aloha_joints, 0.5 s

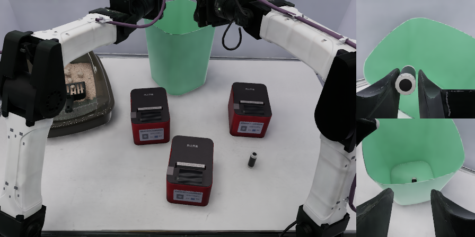R joints 23 103 98 -11 -1 0, 508 -85 322, 88 38 -28, 40 -92 0, 47. L joints -25 122 109 8 -2 -2, 595 39 308, 92 -38 -7, -38 -92 4, 18. Camera -243 3 699, 69 -2 -72, -1 -100 2
[-0.440, 2.123, 1.906, 0.143, -0.033, -0.043, 0.19, 0.410, 1.805, 1.706, -0.188, -0.011, 0.007, 0.51]

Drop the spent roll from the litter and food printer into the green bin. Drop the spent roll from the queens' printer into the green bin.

[-0.473, 2.332, 2.121, 0.261, -0.011, -0.007, 0.00, 0.385, 1.556, 1.408, -0.256, -0.029, -0.007, 0.52]
